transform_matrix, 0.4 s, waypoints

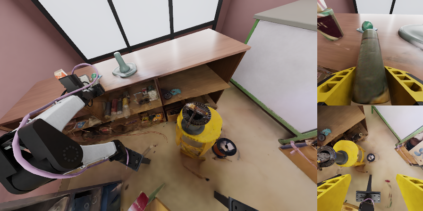R 277 -352 410, 46 2 -89, 2 -100 -1, 94. L 265 608 328, 58 66 -47, 75 -67 -1, 54. Camera 55 5 661, 48 36 -80, 37 -91 -18
right matrix: 0.887 0.021 0.461 0.277 0.014 -1.000 0.019 -0.352 0.461 -0.011 -0.887 0.410; gripper: 0.094
left matrix: 0.320 0.746 0.584 0.265 0.346 -0.665 0.661 0.608 0.882 -0.009 -0.471 0.328; gripper: 0.054

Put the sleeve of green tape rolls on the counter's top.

right matrix: 0.887 0.022 0.461 0.277 0.014 -1.000 0.020 -0.351 0.462 -0.011 -0.887 0.410
left matrix: 0.316 0.748 0.583 0.263 0.354 -0.663 0.659 0.607 0.880 -0.002 -0.474 0.328; gripper: 0.078
